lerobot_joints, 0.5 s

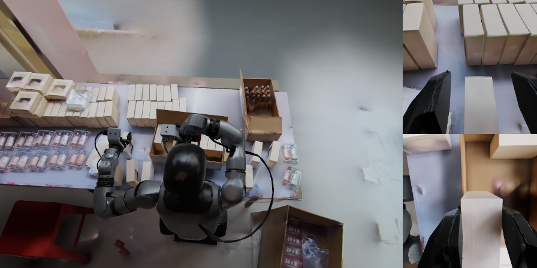R joints -111 -22 53 7 87 88 12, 229 81 195, 1 37 -93, 100 -5 -1, 33. L joints 17 60 33 -15 -61 33 -4, 295 341 127, 91 2 -41, 2 -100 1, 55. Camera -167 -37 1058, 46 2 -89, 7 -100 1
{"right_j1.pos": -110.8, "right_j2.pos": -21.9, "right_j3.pos": 53.1, "right_j4.pos": 7.3, "right_j5.pos": 86.7, "right_j6.pos": 88.3, "right_j7.pos": 11.5, "right_grip.pos": 42, "left_j1.pos": 17.1, "left_j2.pos": 60.4, "left_j3.pos": 32.8, "left_j4.pos": -15.3, "left_j5.pos": -61.2, "left_j6.pos": 32.8, "left_j7.pos": -3.6, "left_grip.pos": 69}

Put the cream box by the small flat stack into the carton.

{"right_j1.pos": -104.2, "right_j2.pos": -21.4, "right_j3.pos": 66.7, "right_j4.pos": 9.2, "right_j5.pos": 78.1, "right_j6.pos": 74.0, "right_j7.pos": 21.5, "right_grip.pos": 0, "left_j1.pos": 13.2, "left_j2.pos": 60.9, "left_j3.pos": 24.7, "left_j4.pos": -10.0, "left_j5.pos": -58.5, "left_j6.pos": 32.9, "left_j7.pos": -3.8, "left_grip.pos": 71}
